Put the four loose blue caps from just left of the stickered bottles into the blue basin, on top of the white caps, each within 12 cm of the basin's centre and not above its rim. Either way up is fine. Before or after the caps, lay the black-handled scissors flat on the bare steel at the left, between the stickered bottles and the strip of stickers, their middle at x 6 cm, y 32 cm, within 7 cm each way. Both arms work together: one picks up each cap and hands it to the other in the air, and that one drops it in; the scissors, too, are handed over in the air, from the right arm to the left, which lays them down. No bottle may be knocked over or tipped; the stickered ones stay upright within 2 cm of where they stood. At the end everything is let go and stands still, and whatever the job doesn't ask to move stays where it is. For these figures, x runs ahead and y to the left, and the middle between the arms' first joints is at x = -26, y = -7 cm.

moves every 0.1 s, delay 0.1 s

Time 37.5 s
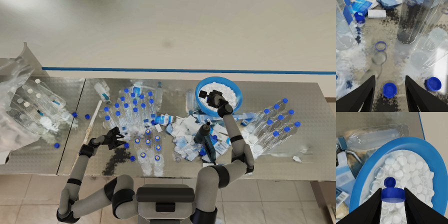C559 R569762436479580557530450581028e588721317 L436783370575560526537495407039e396736268

R519514511496502494490 L484520494500500507500
R516512510497502495490 L484518495500500506500
R512510508497501495490 L487515496501500505500
R505505505 L491509498500499503500
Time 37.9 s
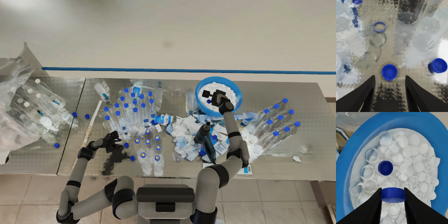C559 R578769440488585552530453583028e583720323 L431790368571566526536498407039e396736266

R503503504500500498490e493503505 L494507499500499503500
R506504504499500498490e493503505 L495507501
R507506504498500498490 L495508501
R507508502 L496507500
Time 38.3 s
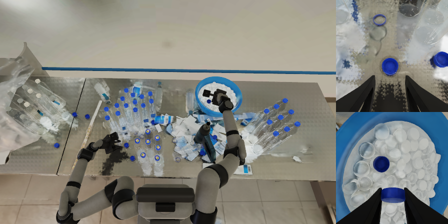C559 R581771441492586551529453584028e579720325 L429793367569567526537499407039e396736266

R504503503499500498490 L495505501501500503500
R505499504 L496504502501500503500
R504500504500501498490 L496504502e502504500
R505503503 L497505501e502505499
